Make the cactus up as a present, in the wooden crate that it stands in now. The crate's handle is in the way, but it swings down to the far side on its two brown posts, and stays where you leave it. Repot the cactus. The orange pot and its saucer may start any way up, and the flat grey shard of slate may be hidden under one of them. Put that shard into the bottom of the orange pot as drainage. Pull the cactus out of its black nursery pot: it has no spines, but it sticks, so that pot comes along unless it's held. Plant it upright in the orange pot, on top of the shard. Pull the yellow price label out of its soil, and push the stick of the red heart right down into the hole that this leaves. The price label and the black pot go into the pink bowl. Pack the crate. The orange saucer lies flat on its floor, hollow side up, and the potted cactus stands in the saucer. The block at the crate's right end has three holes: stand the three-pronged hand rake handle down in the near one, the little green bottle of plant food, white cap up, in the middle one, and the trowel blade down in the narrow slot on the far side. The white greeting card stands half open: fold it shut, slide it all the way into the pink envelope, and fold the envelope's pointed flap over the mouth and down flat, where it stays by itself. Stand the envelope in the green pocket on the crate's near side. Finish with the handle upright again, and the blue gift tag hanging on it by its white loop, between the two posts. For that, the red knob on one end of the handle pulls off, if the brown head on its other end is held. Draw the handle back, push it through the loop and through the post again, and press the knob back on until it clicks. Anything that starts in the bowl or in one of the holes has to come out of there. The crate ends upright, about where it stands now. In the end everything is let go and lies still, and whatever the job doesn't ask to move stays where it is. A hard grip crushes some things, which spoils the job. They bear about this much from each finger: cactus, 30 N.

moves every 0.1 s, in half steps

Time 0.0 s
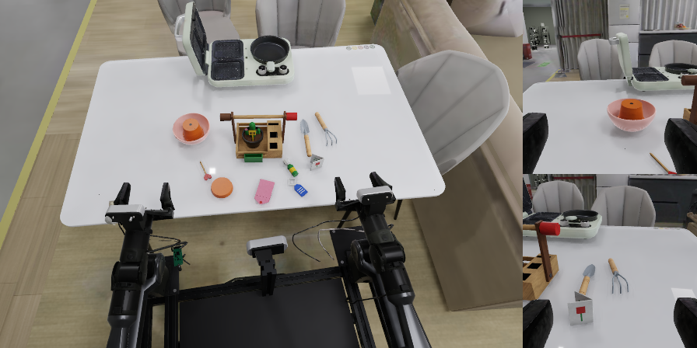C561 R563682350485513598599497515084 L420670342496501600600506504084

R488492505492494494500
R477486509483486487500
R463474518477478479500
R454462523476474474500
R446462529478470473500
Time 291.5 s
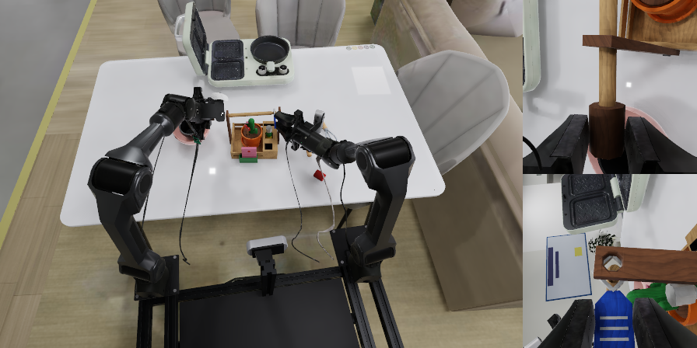C561 R507685405428510569502599488024 L457686411513581557504557418024

hold
L502500500
L506502500500500498490
L508502501
L510502501
L512500501
L514500501
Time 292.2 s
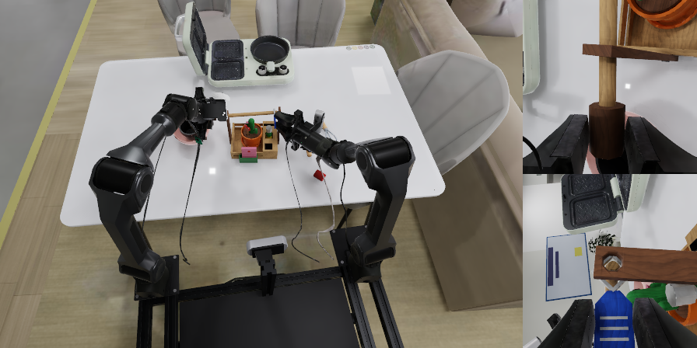C561 R507685405428510569502599488024 L459686411514581557505557418024

L514500503
L516500503
L518500503500502498490
L520500501
L514500501
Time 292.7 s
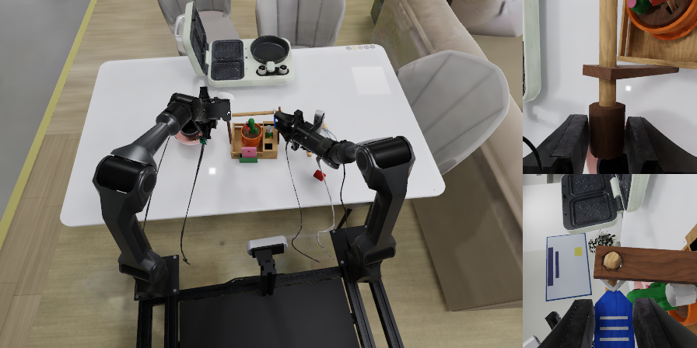C561 R507685405428510569502599488024 L462686412515581557505557418024

L516500499
L516500501
L516500499
L514500499
L510500499
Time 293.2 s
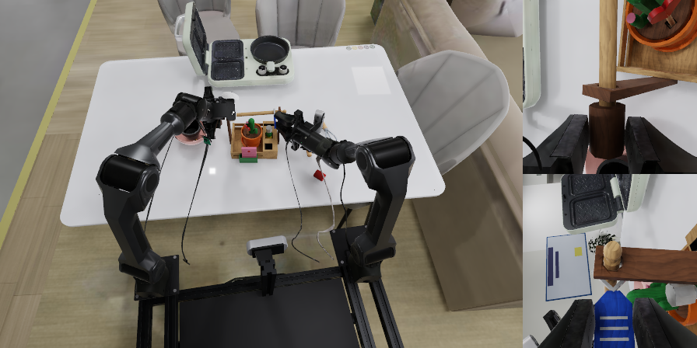C561 R507685405428510569502599488024 L466686412515581557505557418024

L508498501
L506500500
hold
hold
hold
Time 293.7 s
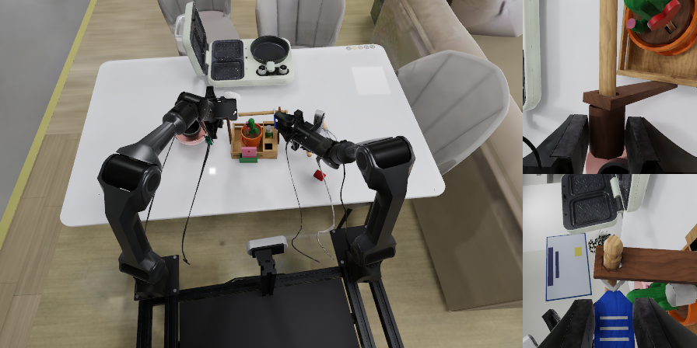C561 R507685405428510569502599488024 L467686412515581557505557418024

hold
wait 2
R500500500500500500540
R500500500500500500540
R500500500500500500540
R500500500500500500527
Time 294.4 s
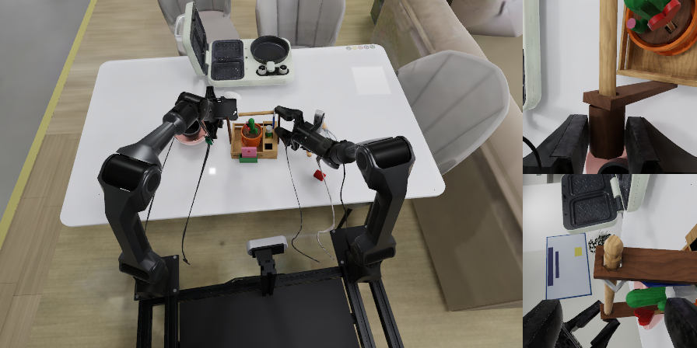C561 R507685405428510569502599488074 L467686412515581557505557418024

R500500500500500500514
hold
hold
hold
hold
